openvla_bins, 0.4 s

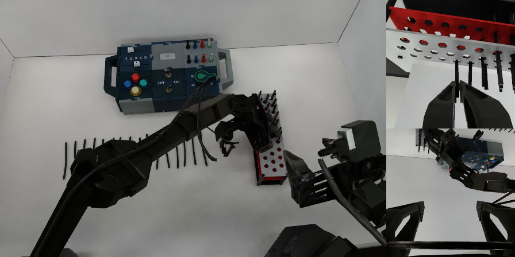R 200 39 582, -29 -44 85, -95 27 -18, 71. L 218 12 874, 69 34 64, -8 -84 54, 3. Camera 931, -2 -43 -90

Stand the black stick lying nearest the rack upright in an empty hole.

128 128 128 128 128 128 255 128 131 134 128 128 128 0
